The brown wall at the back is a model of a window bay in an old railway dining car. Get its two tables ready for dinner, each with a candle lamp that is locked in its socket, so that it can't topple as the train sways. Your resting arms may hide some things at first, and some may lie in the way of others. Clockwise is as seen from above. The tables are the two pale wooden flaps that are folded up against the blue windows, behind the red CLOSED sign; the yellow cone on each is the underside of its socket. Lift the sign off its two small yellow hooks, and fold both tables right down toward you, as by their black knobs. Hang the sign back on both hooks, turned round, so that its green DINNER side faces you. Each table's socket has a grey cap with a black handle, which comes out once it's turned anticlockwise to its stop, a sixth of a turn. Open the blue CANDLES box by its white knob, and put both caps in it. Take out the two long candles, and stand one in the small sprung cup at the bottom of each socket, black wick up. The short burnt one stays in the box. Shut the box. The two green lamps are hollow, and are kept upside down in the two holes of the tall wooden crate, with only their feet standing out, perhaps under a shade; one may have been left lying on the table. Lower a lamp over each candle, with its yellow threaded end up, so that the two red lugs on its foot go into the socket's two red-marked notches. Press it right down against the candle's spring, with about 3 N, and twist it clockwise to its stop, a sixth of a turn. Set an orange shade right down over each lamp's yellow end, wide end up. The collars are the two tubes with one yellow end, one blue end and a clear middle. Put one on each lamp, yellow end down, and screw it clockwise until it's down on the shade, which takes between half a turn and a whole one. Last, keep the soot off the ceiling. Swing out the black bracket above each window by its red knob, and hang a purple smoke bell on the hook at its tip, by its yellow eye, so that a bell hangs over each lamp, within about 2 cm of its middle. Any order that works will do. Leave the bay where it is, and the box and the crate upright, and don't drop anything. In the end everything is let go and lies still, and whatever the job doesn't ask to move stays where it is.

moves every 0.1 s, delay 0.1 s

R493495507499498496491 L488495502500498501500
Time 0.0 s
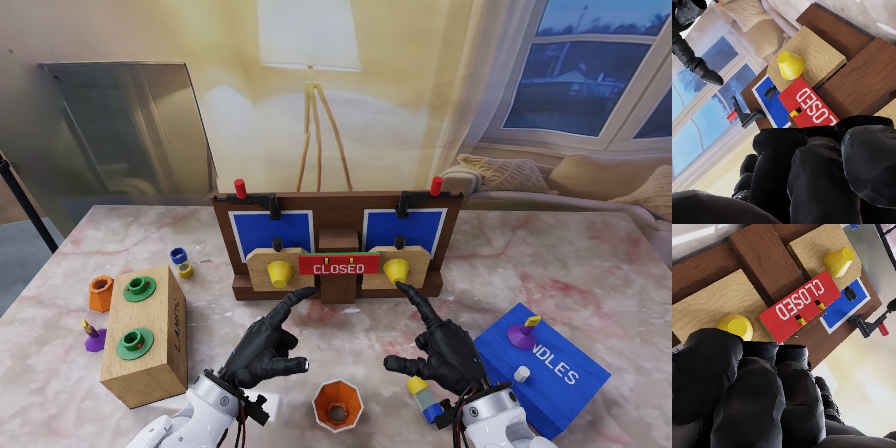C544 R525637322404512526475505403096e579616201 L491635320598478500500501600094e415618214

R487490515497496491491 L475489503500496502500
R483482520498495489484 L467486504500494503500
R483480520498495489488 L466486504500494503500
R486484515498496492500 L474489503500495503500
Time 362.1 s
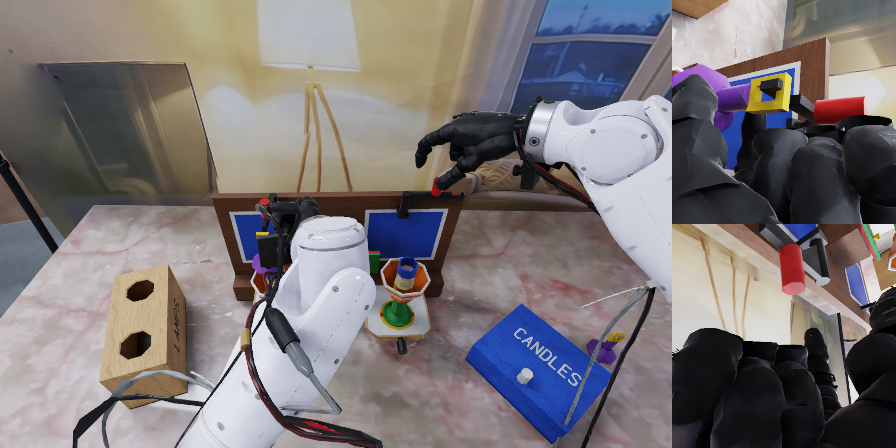C544 R540589368434571476534499406039e598584271 L473614350441580501505503600028e458618258

L525476511
L519488494502505498500
L510504476504510496500
L503511476503508497500
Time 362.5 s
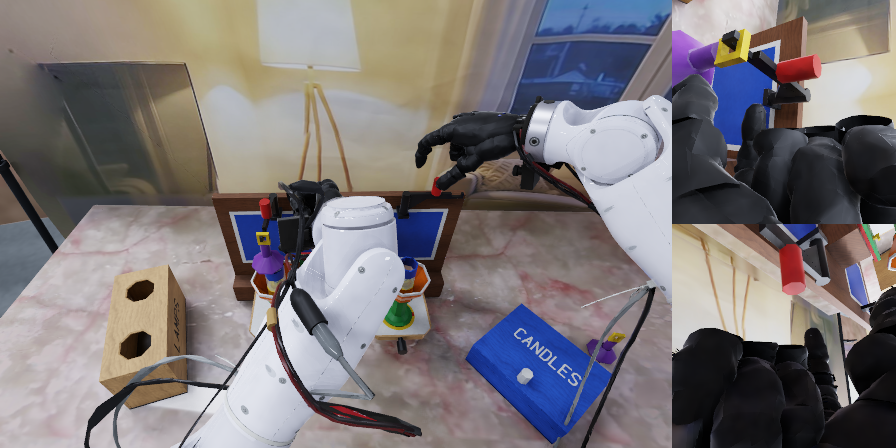C544 R540589368434571476534499406039e598584271 L480607349442582505510500600028e462615260

L496510475502506497500
L491508470503505497500
L489509470502505498500
L483509474501503499500
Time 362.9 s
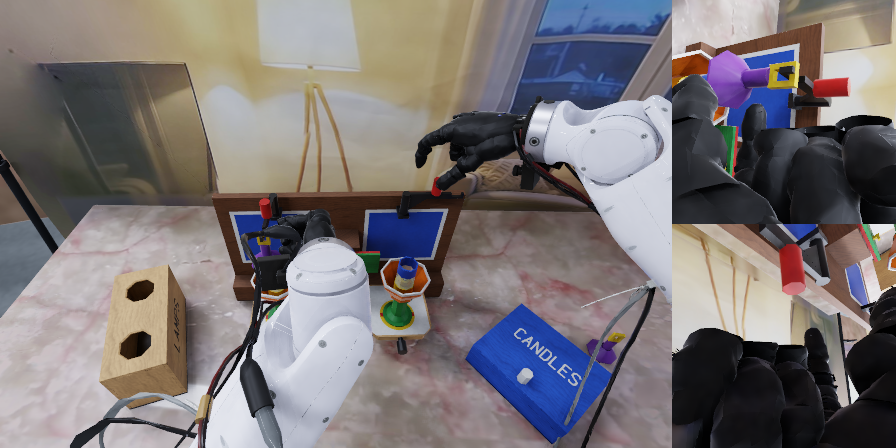C544 R540589368434571476534499406039e598584271 L478611339447584513518496598028e453622249

L476509476
L474510476
L471512482499499500500
L468514487498497501500
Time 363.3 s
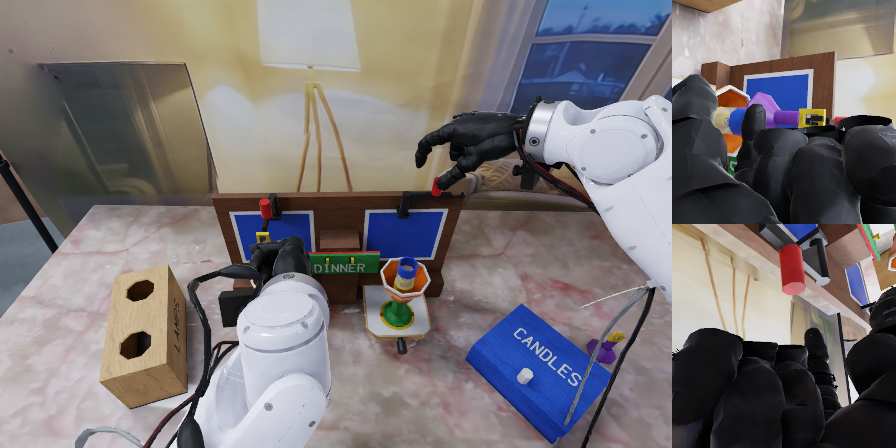C544 R540589368434571476534499406039e598584271 L469614330447584515520495598028e442625240

L467514489497496501500
L468516493497495502500
L468518496497493504500
L471519498497493504500
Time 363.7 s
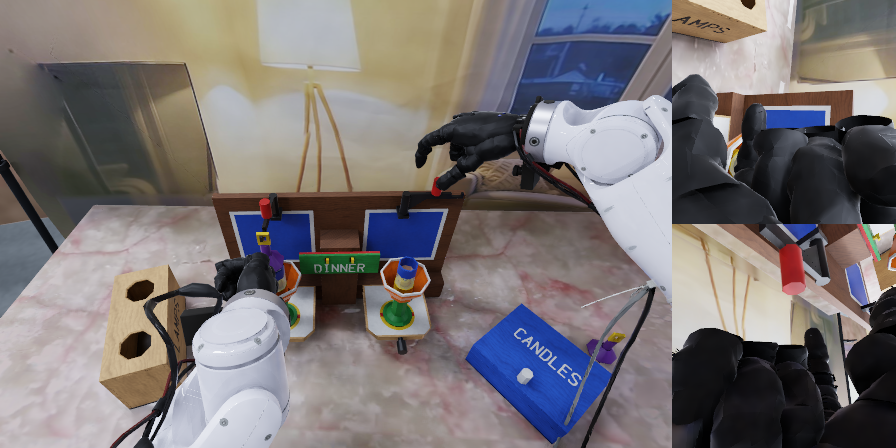C544 R540589368434571476534499406039e598584271 L456620327445583509514499599028e434625234

L483512499497496502500e489498499
L486510500498498502500
L485509502500498502500
L484510501
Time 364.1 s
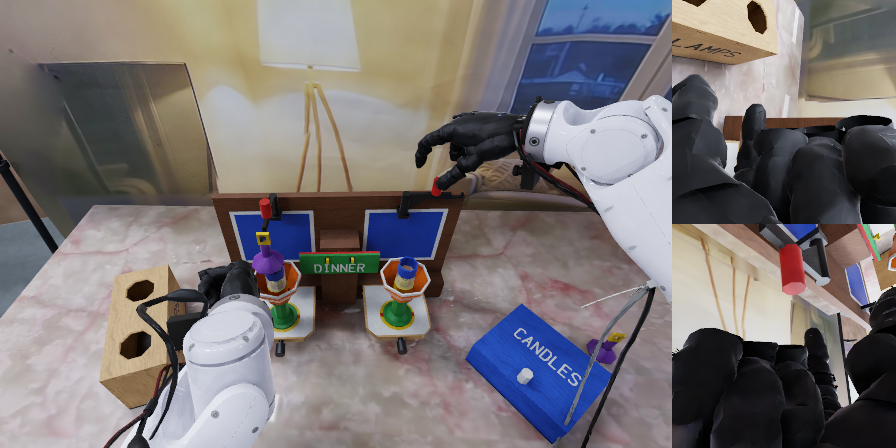C544 R540589368434571476534499406039e598584271 L448625327442582503508502600028e430624233

L487509500499498501500
L490508500
L492507501
L493506501499499501500
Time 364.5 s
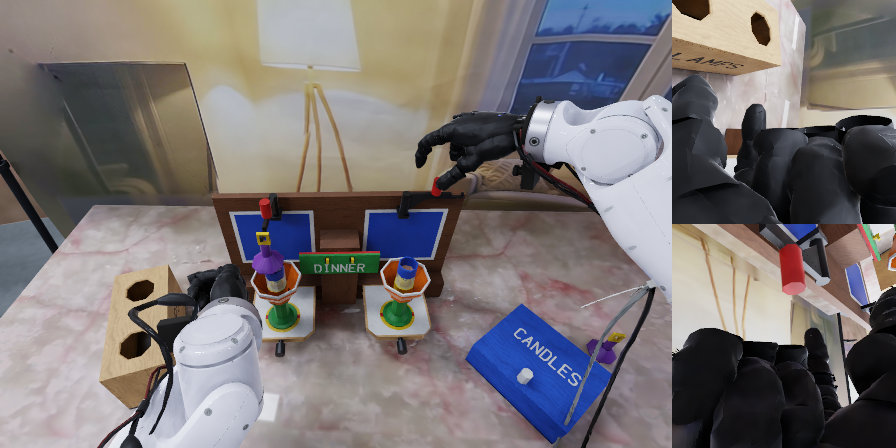C544 R540589368434571476534499406039e598584271 L444628327441581502506502600028e426624232

L493506500
L493506500
L493505500
L495504500
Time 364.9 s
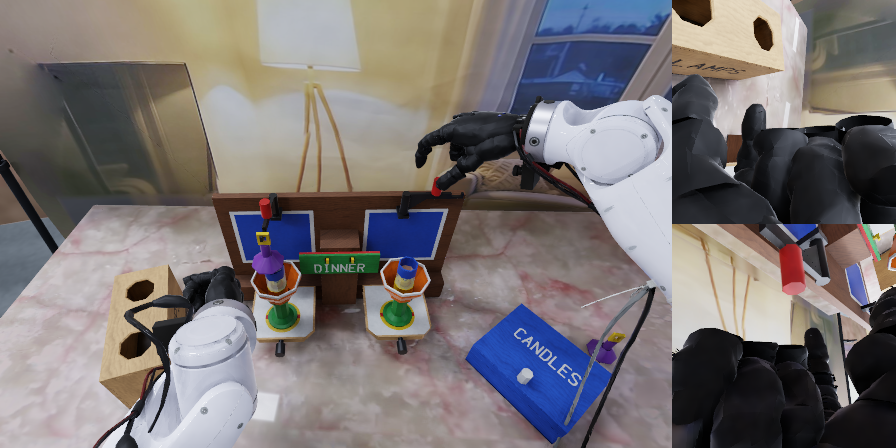C544 R540589368434571476534499406039e598584271 L441629327441580501506502600028e424623231

L498502500
hold
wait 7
R502507504
R504513507
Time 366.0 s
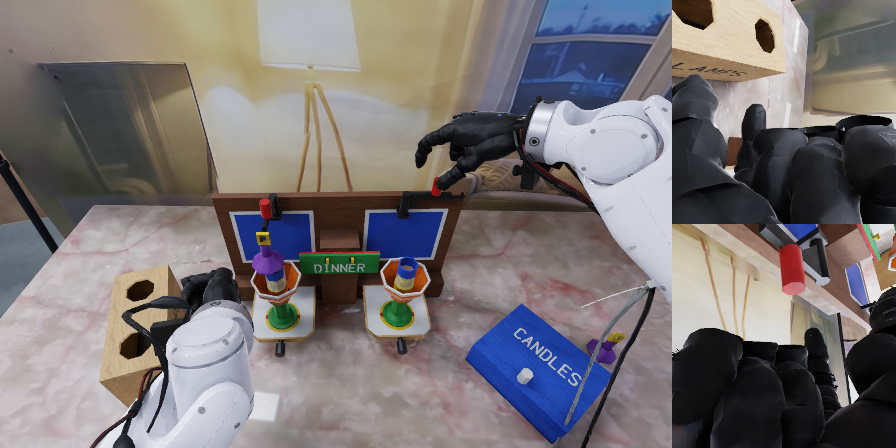C544 R541589368434571476534500406039e597584271 L441630327441580501506503600028e424623231

R503516507
R501510504
R501509503
R501508504
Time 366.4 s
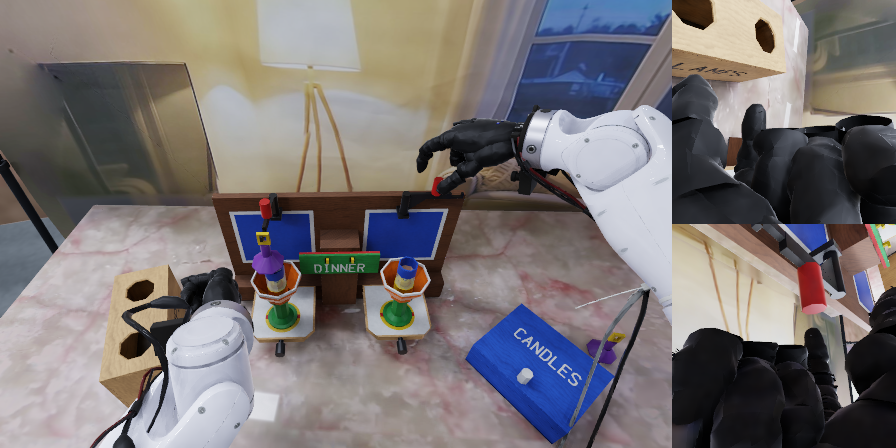C544 R542593371434571476533500406039e596584272 L441630327441580501506503600028e424623231

R501509504
R501508503
R500505502
R500505502
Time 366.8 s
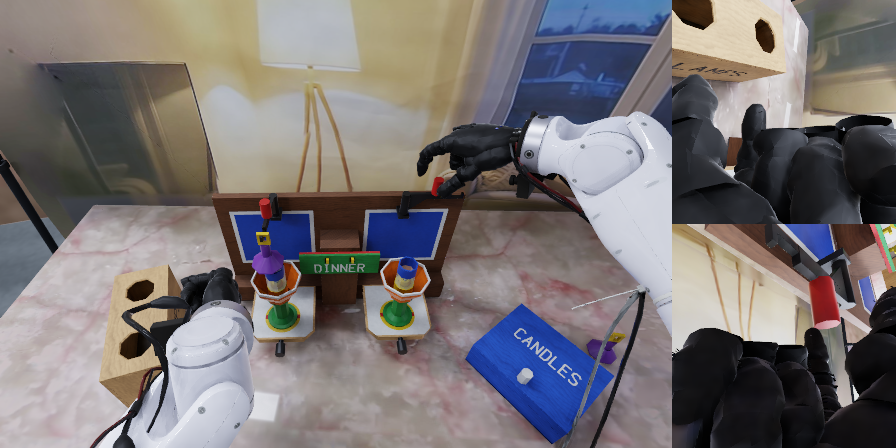C544 R543596372434571476533500406039e596585272 L441630327441580501506503600028e424623231

R500506503
R501506503
R500503501500500501462
R499500500500500501462
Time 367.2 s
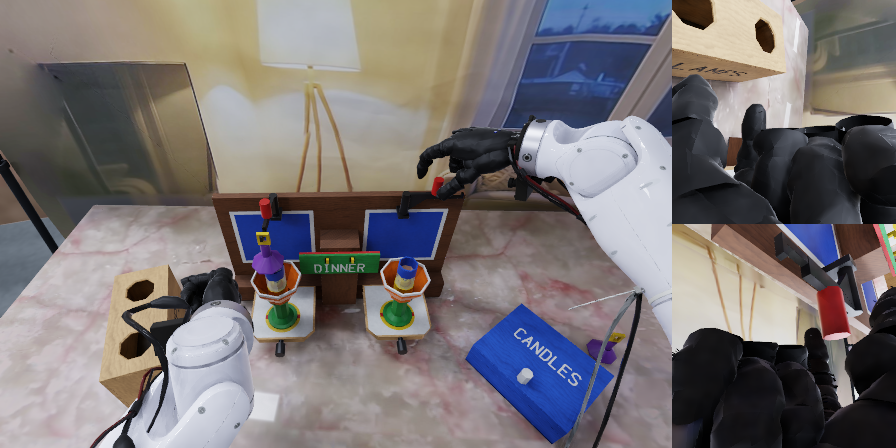C544 R543598373433571476534500406026e595585273 L441630327441580501506503600028e424623231

R500501500500501500489
R500501500500501500489
R500501500500500500489
hold
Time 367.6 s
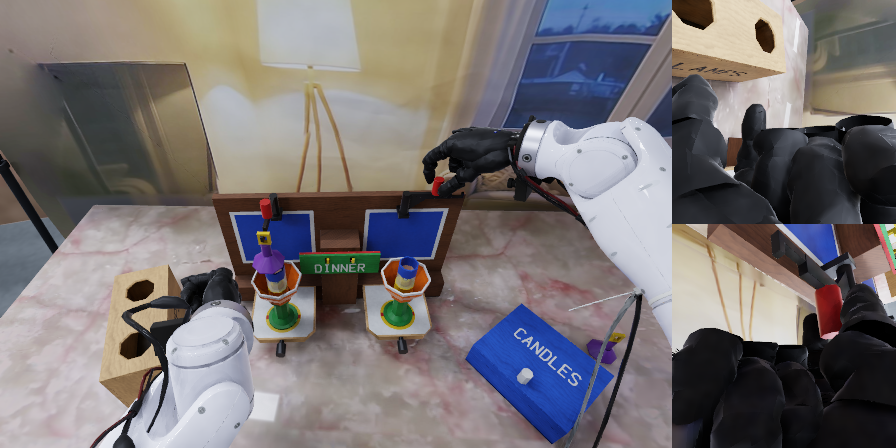C544 R543598373433570477533500406014e595585273 L441630327441580501506503600028e424623231

hold
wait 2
R500500500499500500509
hold
hold
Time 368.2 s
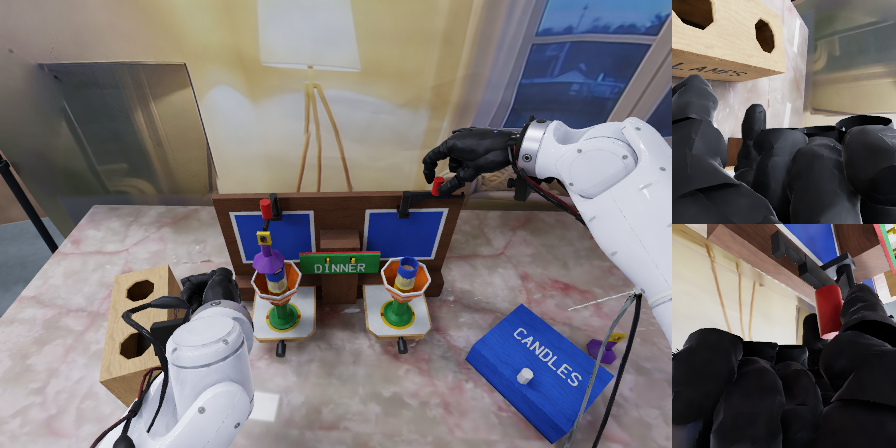C544 R543598373433570476533500406014e595585273 L441630327441580501506503600028e424623231

hold
hold
R500501496500504499500
R500501492500508500500
R498501485501511500500
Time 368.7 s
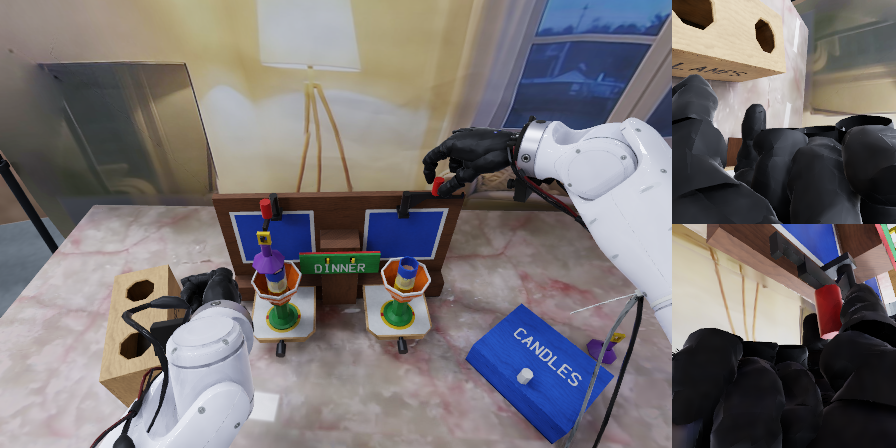C544 R543598372432570479529499404014e596586271 L441630327441580501505503600028e424623231

R497501480500513500500
R493501478500514499500
R489501479500514499500
R484501480500514500500
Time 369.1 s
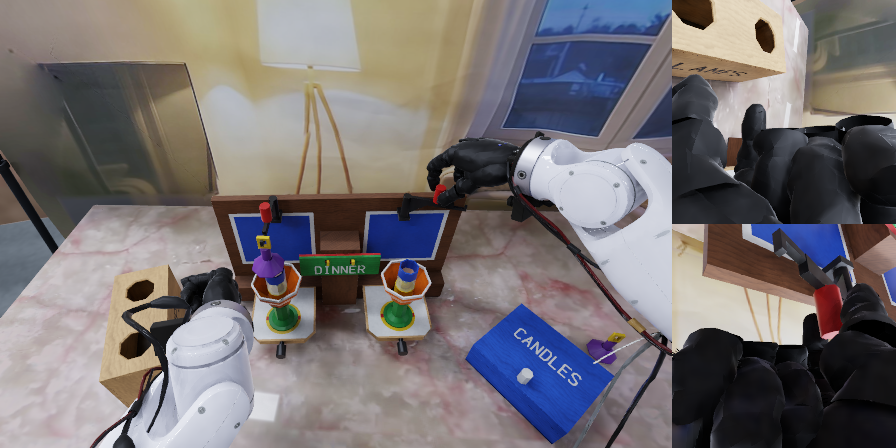C544 R543598367429571495507499400014e602590261 L441630327441580501505503600028e424623231

R481500481500513501500
R483500486500505501500
R487501491500505500500
R488501493500508500514
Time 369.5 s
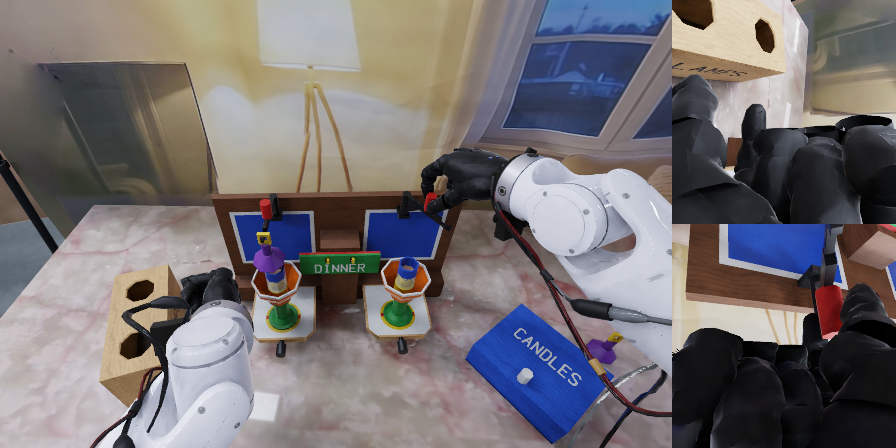C544 R538598362429570507490499401013e603592256 L441630327441580501505503600028e424623231

R486501492500507500500
R488500494500504500491
R490498497501504500487
R491498498501506500495
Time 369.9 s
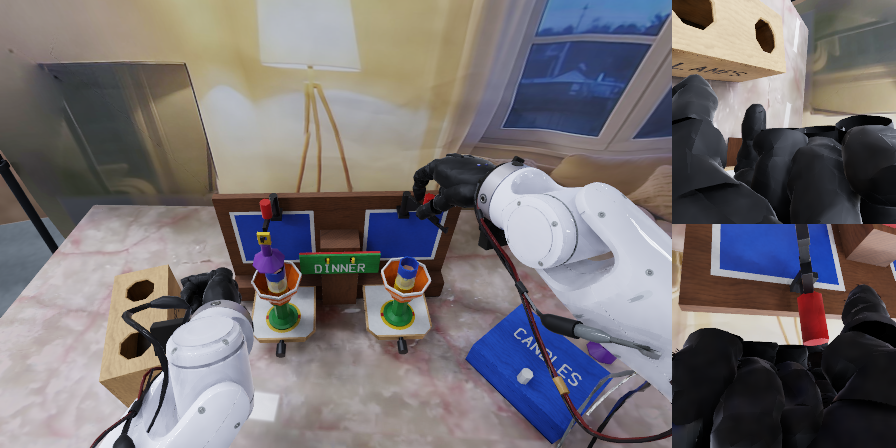C544 R534599361431571514480499402014e602594256 L441630327441580501505503600028e424623231

R490498498500506501500
R489498498500505501500
R492498498
R494498498
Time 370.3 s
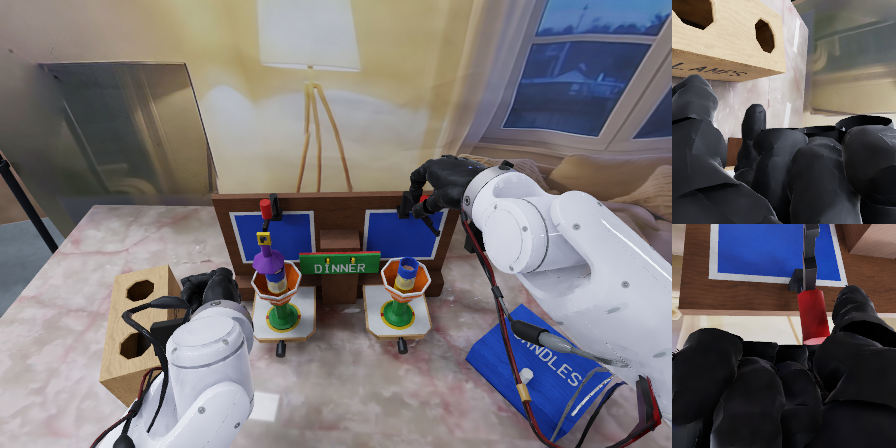C544 R532599361432571520471500404010e600595257 L441630327441580501505503600028e424623231

R497498499
R498498499
R498498499
R498498499
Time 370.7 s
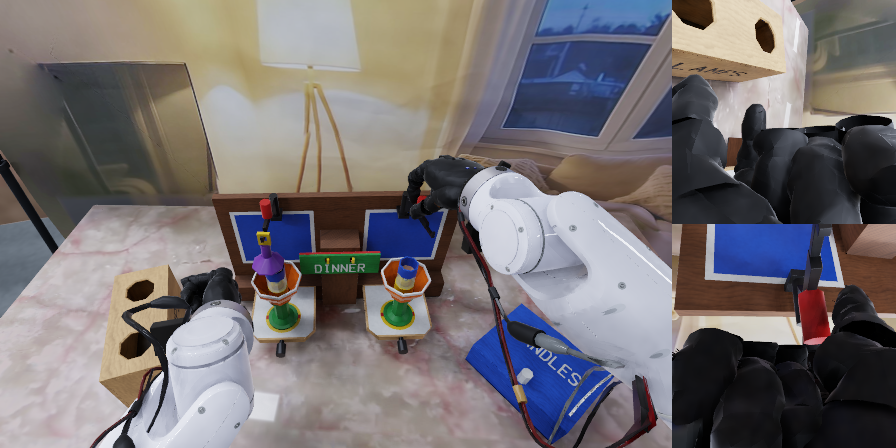C544 R531599361432571520471499404010e600595257 L441630327441580501505503600028e424623231

R498499499
R498499499
hold
hold
hold
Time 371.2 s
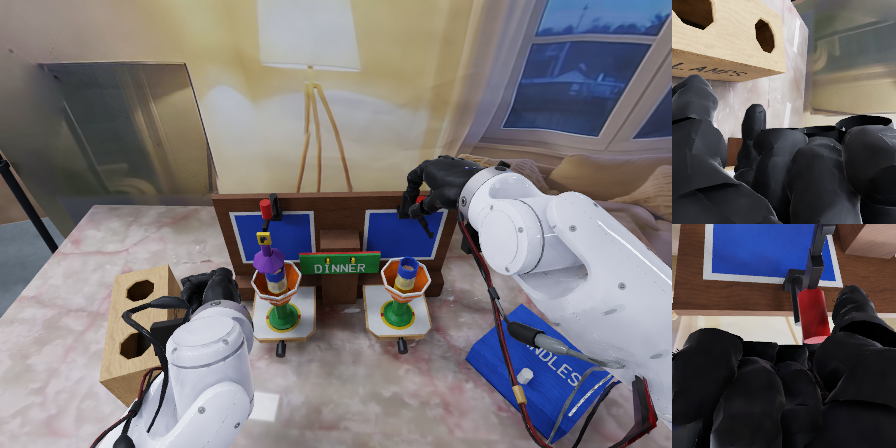C544 R531598360432571520471499404010e600595257 L441630327441580501505503600028e424623231

hold
hold
hold
hold
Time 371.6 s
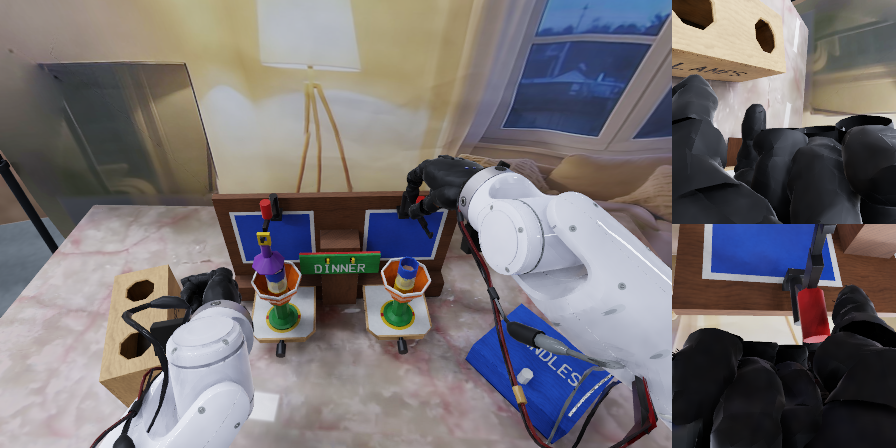C544 R531598360432571520471500404010e600595257 L441630327441580501505503600028e424623231

hold
hold
hold
hold
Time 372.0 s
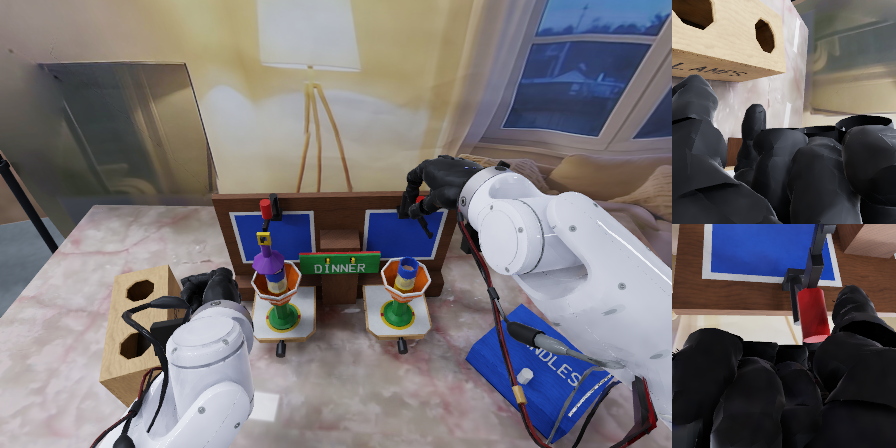C544 R531598360432571520471500404010e600596258 L441630327441580501505503600028e424623231

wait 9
R499500500500504500500
R497500500500508500500
R494500500500511500500
R492500500500514500500
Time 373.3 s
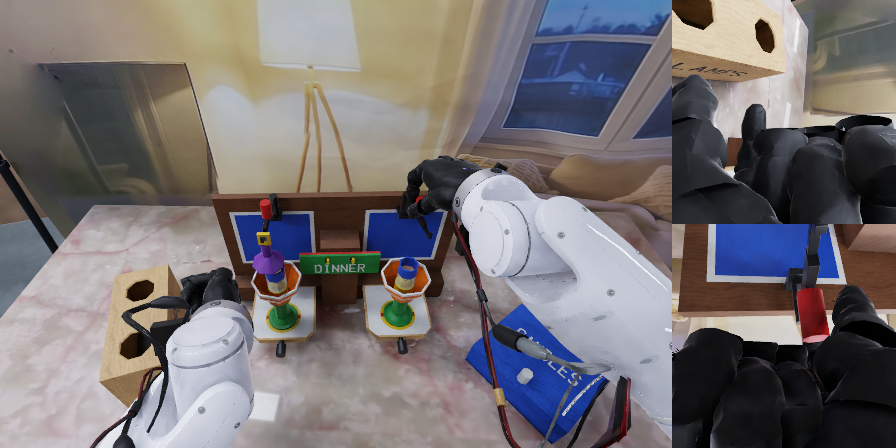C544 R530598361434570526463500407010e599596259 L441630327441580501505503600028e424623231

R493500500500508500500
R495500499
hold
hold
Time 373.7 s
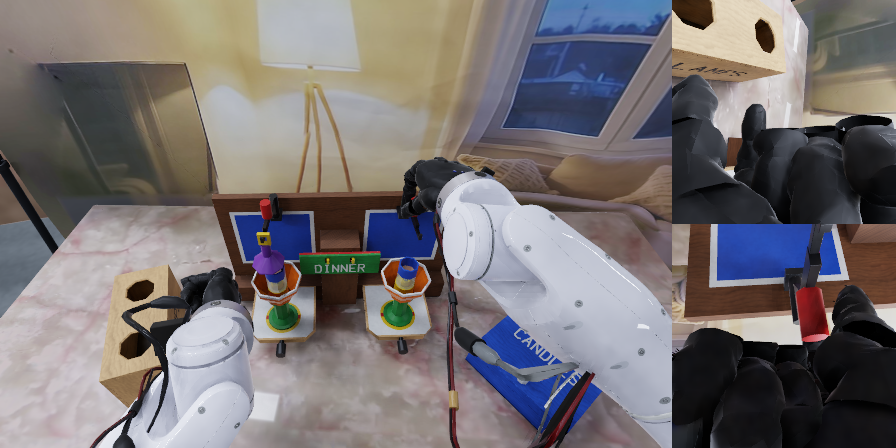C544 R528598361437570532454500411010e596596261 L441630327441580501505503600028e424623231

R501501500500500499527
R501501500500500499527
R501501501499500499512
R502500501
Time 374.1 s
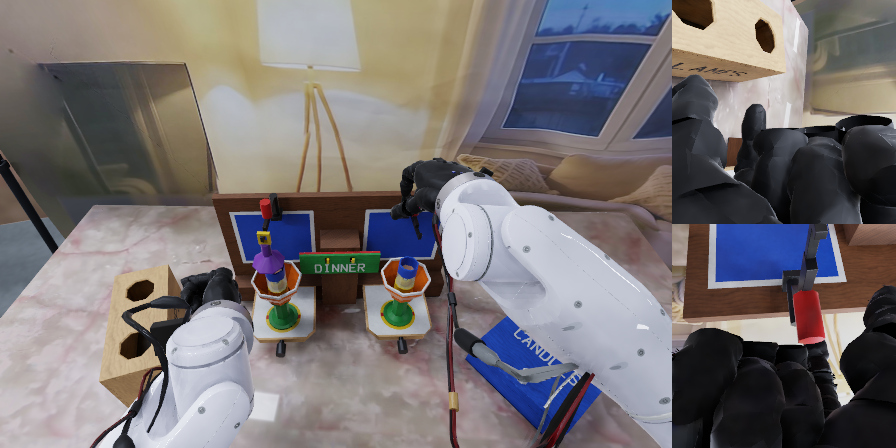C544 R528598360437571532455499411034e596596262 L441630327441580501505503600028e424623231

hold
hold
hold
R500492500
R500483500
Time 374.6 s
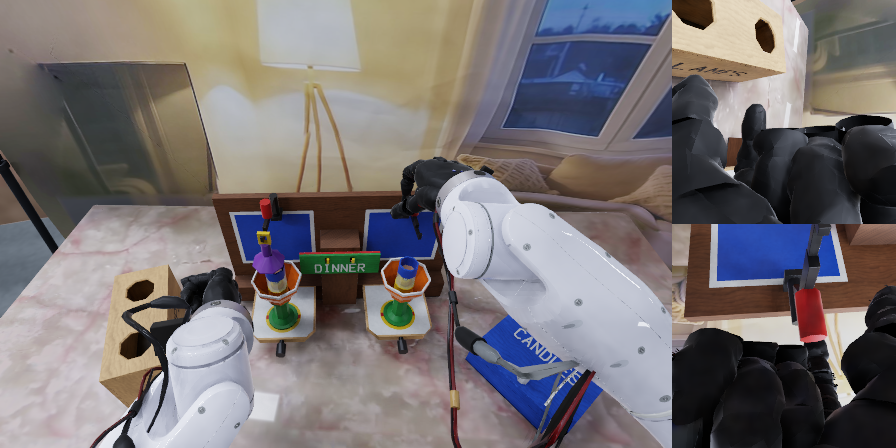C544 R528598360437571531455499411035e596596262 L441630327441580501505503600028e424623231

R505473504502501501500
R510470508503501501500e497498505
R522479513503502502500e498504498
R529489516503503504500
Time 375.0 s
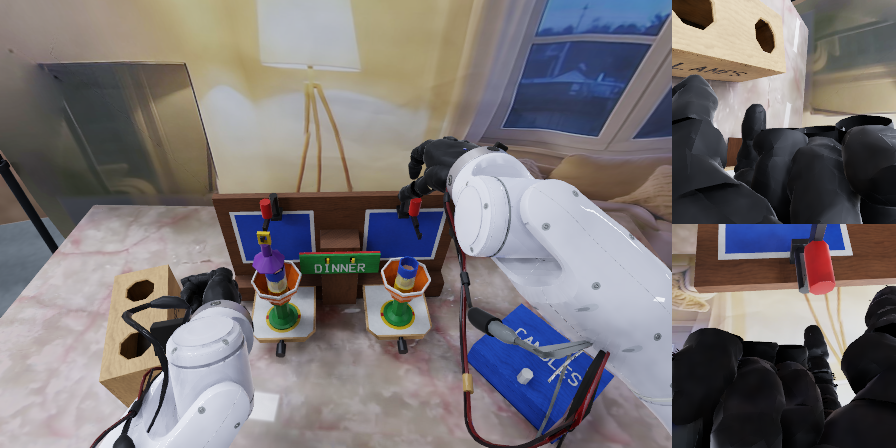C544 R531589362437570533454501411035e597594264 L441630327441580501505503600028e424623231

R526498513501504503500
R528503511501504502500
R531507510501502502500
R536511510501503502500
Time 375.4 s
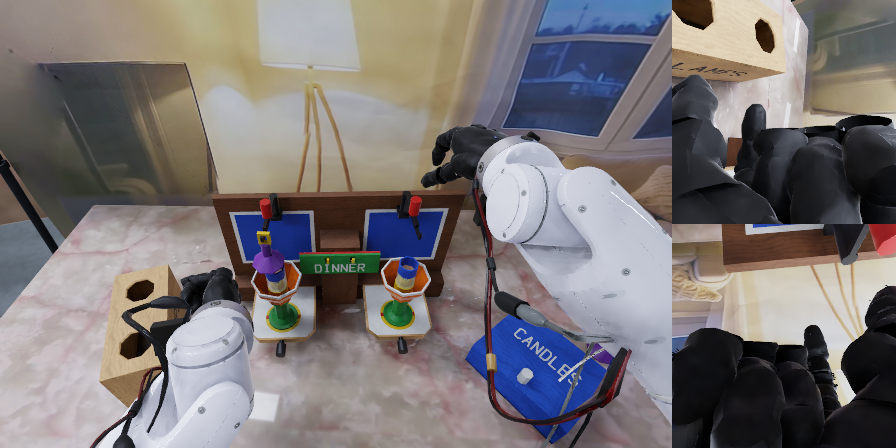C544 R542588367436567538451502413035e598596260 L441630327441580501505503600028e424623231

R535514507500503502500e505508483
R534517504499503502500
R534518503499503502500
R534519500
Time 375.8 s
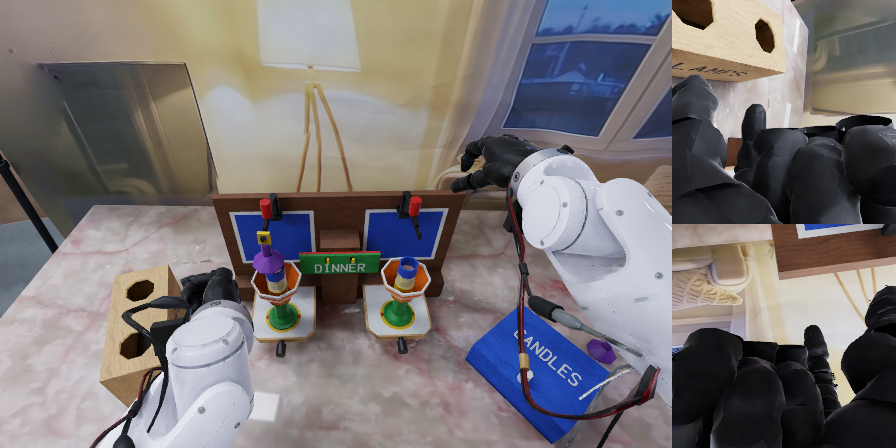C544 R555593369435565540448502414035e600598254 L441630327441580501505503600028e424623231

R534521498500502501500
R534523497
R532524495500502502500
R532524494500503502500
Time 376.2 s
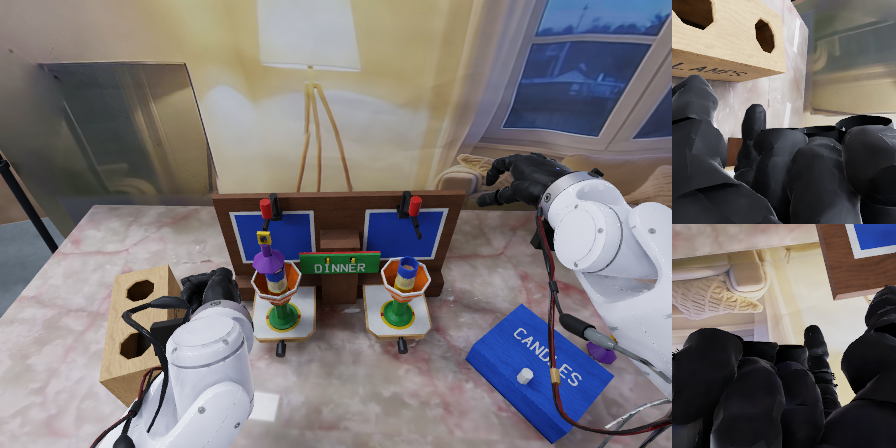C544 R568600369435563542447502415035e603599246 L441630327441580501505503600028e424623231

R532525493500503502500
R531525493501504502500
R531525493501504502500
R530526493501504502500
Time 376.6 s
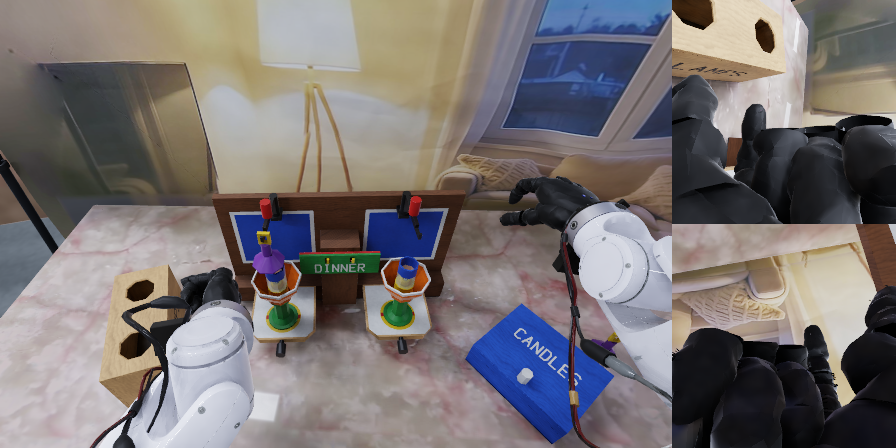C544 R580609366435561546443502418035e604601237 L441630327441580501505503600028e424623231

R520516496501503501500
R519516495501503501500
R524518494502504502500
R530525492501505502500
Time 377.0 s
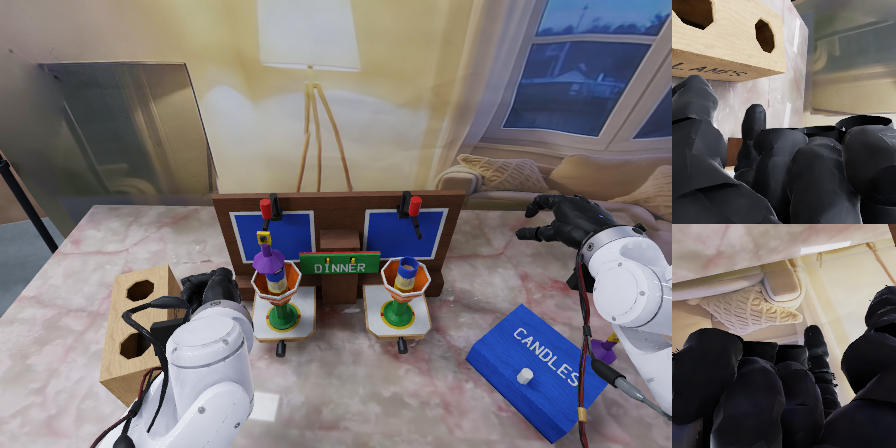C544 R589616364437558551440504420035e604602232 L441630327441580501505503600028e424623231

R518516494500503502500
R518515494501503502500
R524516492502503502500
R531524489501504502500
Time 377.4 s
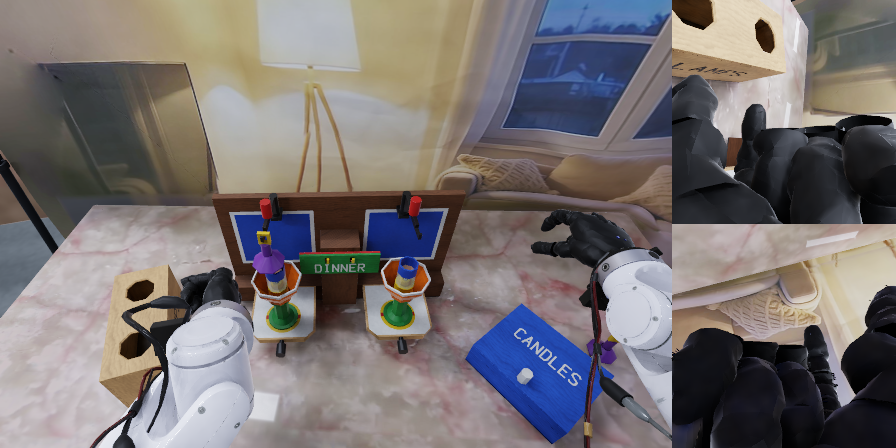C544 R597623361438556555437505423035e603603228 L441630327441580501505503600028e424623231

R532522489501503502500
R532521488501503502500
R533519487501503502500
R532518486501503502500
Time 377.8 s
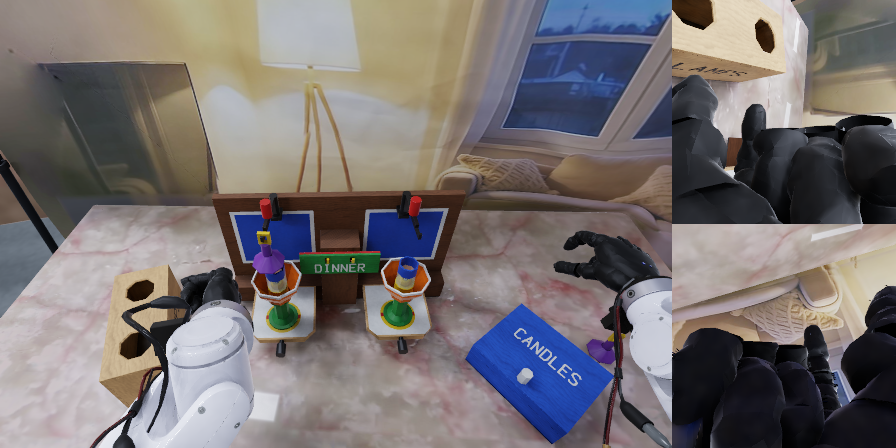C544 R609630357438553558434505425035e603604224 L441630327441580501505503600028e424623231

R533517485502503502500
R533516484502503503500
R533516483501503503500
R532515483501503503500
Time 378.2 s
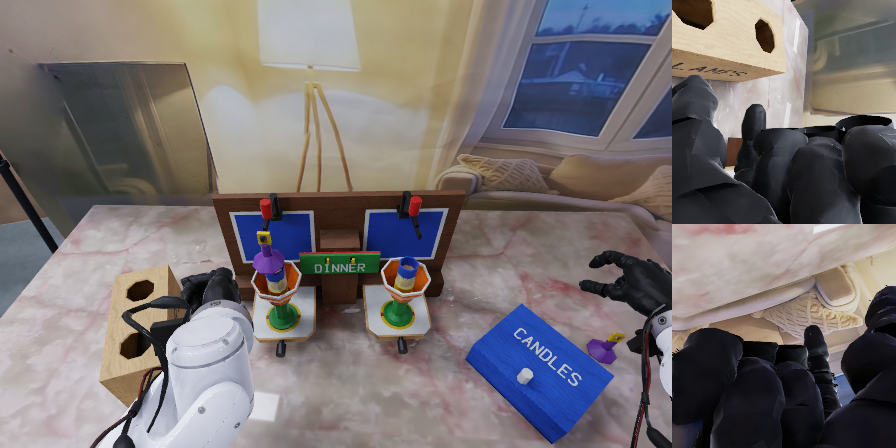C544 R621636350439549561432506427035e603603220 L441630327441580501505503600028e424623231

R532515482502503503500
R532517481502504503500
R530520481501506503500
R527520482500506503500
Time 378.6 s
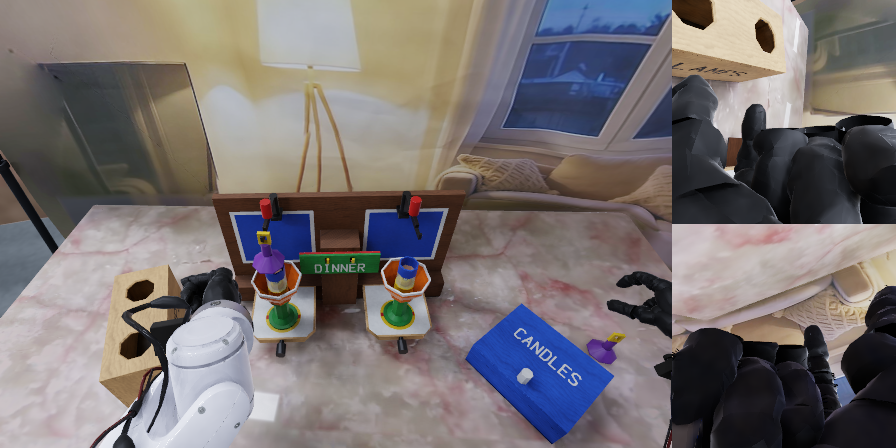C544 R633642343440545566428505430035e603603219 L441630327441580501505503600028e424623231

R522524482500506502500
R519527483500507502500
R514529484499506503500
R508519490499504502500
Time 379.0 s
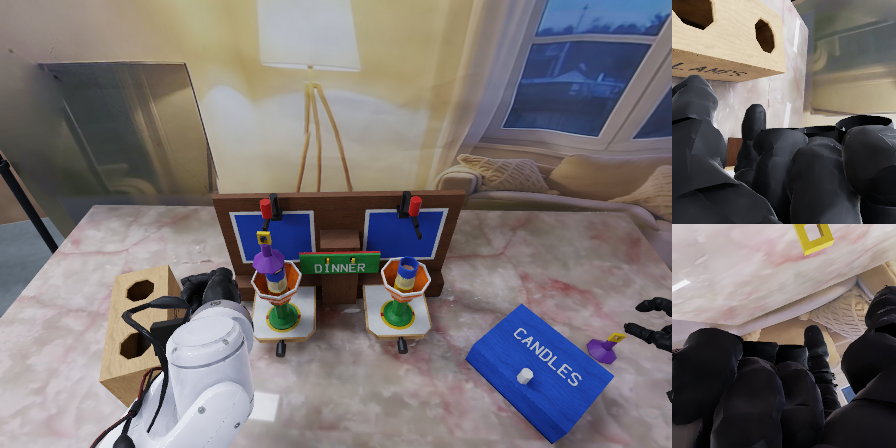C544 R642652336444543571423503437035e601605218 L441630327441580501505503600028e424623231

R504515493499503501500
R502515494499503501500
R502517494499503501500
R501514495499503501500
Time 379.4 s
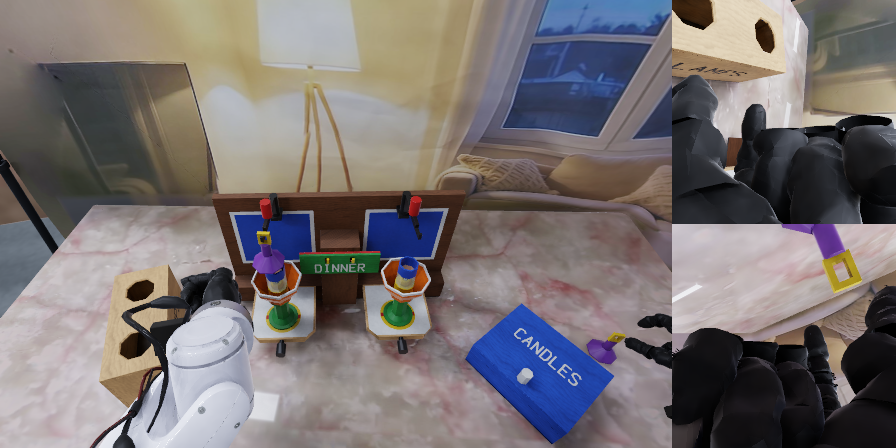C544 R644658333447544573420502440035e599607218 L441630327441580501505503600028e424623231

R500511496
R500509497500502501500
R501508497
R500508498500502500500
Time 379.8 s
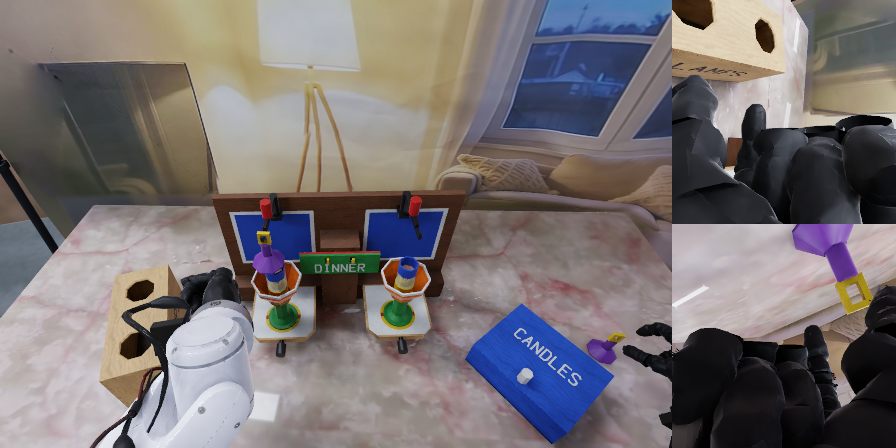C544 R644662331449544574418501443035e598608219 L441630327441580501505503600028e424623231

R500508498
R499507498499501501500
R500504498
hold
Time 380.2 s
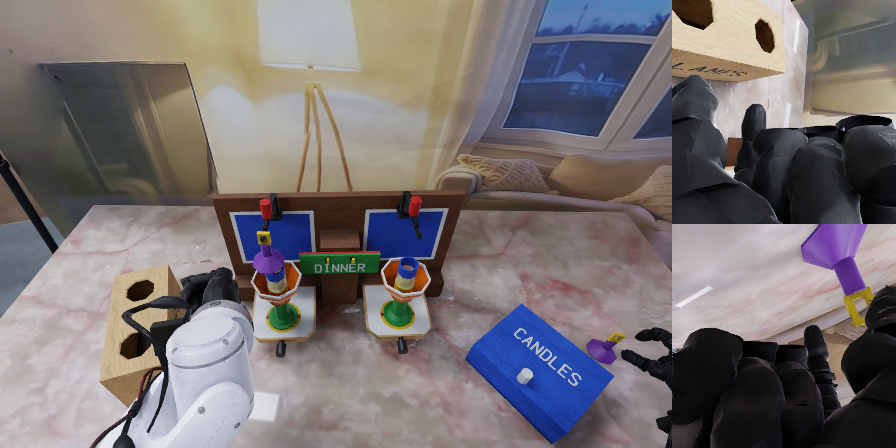C544 R645665330450544575417500444035e597609219 L441630327441580501505503600028e424623231

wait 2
R494508508
R489515515
R490511513
R492508512
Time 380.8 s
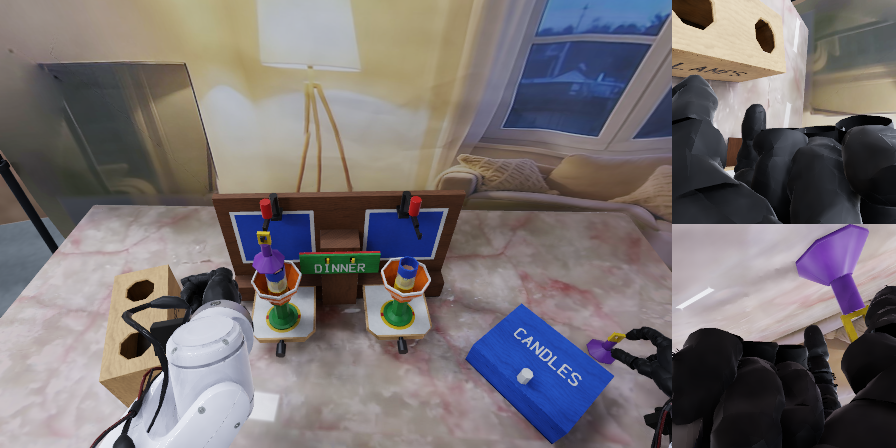C544 R642668333450544574417500444035e596610223 L441630327441580501505503600028e424623231

R493509512
R492507510
R495505507
R496504506
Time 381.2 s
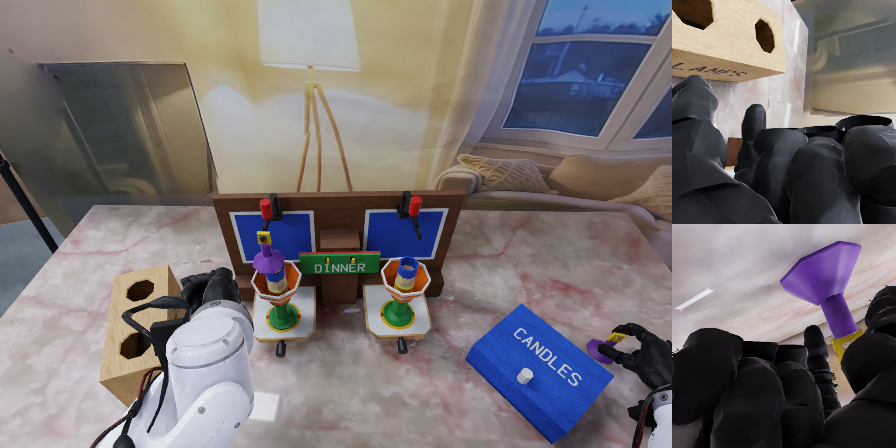C544 R640671337450544575417500444035e594611227 L441630327441580501505503600028e424623231

R497503504500499500463
R498501502500499500463
R500500501500500500493
R499501501500500500493
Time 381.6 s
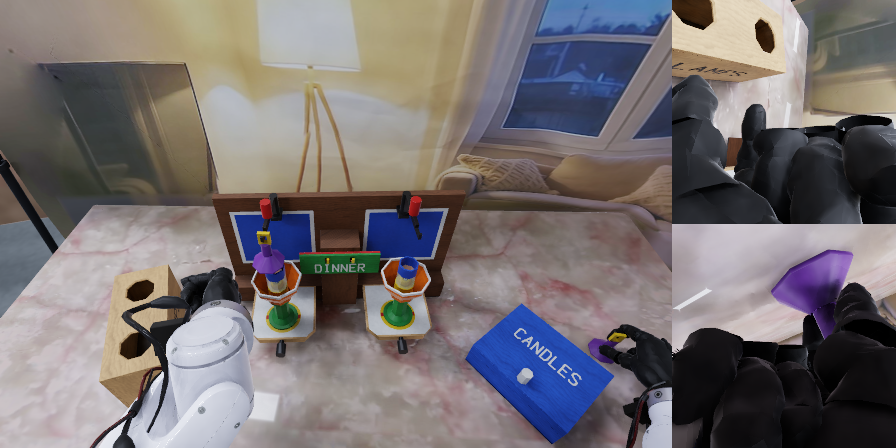C544 R639672338450544574417500444010e594612229 L441630327441580501505503600028e424623231

R500501500500500500493
R499498500
R499495500
R500488500
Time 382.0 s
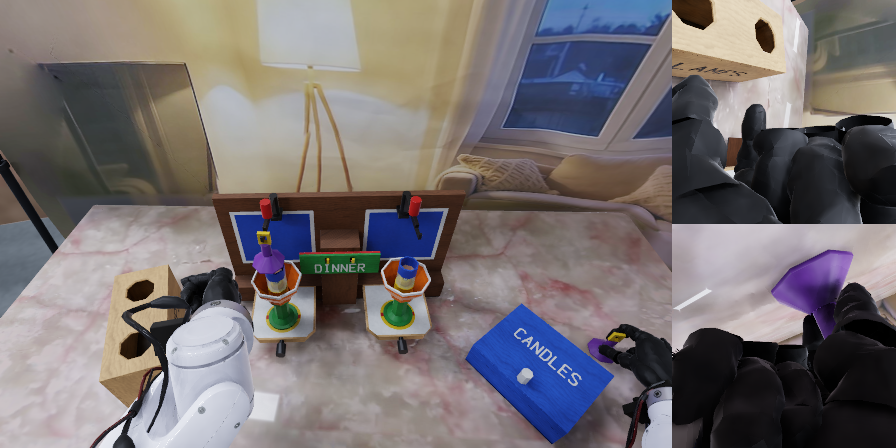C544 R639672338449544574417499444010e594612229 L441630327441580501505503600028e424623231

R502482500
R502486500
R502494500
hold
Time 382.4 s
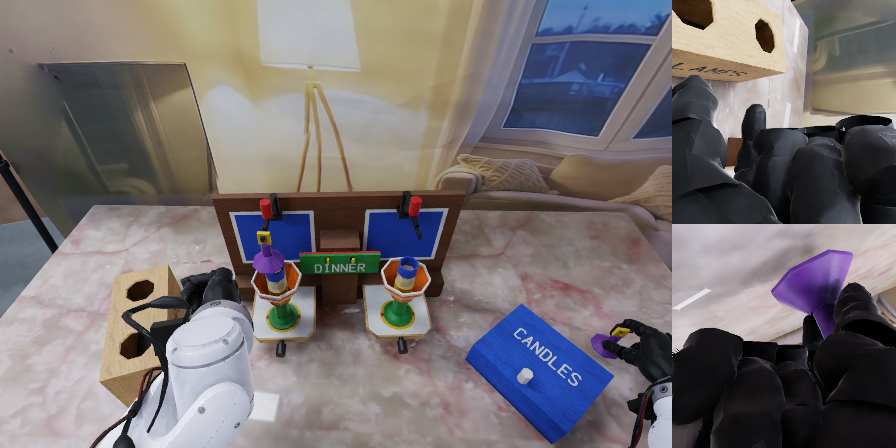C544 R639668338449544574417500444010e595611225 L441630327441580501505503600028e424623231

hold
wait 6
R490488501499498500493
R481477502498496501493
R471467502498495500493
